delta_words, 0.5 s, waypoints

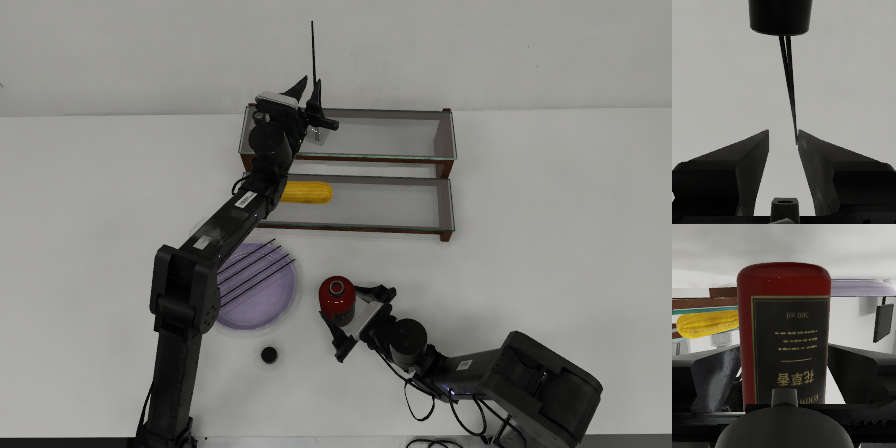R -15 840 275, -75 19 64, -65 0 -76, 69. L -60 636 653, 35 -21 91, -93 5 37, 24. Camera 906, -2 88 47, 100 2 0

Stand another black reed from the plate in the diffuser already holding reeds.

R right 0 tipaway 0 close 41 L left 52 down 75 near 136 tipnear 24 cw 10 tipleft 21 close 8
